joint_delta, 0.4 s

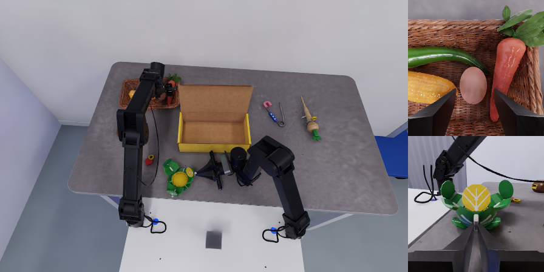R joints 42 129 41 81 -64 -8, 191 78 40, -27 96 -6, 96 27 -1, 6. L joints -4 139 126 -47 -5 -9, 589 293 66, 48 6 -87, 14 -99 0, 51. Camera -160 45 957, 50 2 -86, 7 -100 2

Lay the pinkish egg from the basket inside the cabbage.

R500500500500500500494 L502542551477499497499
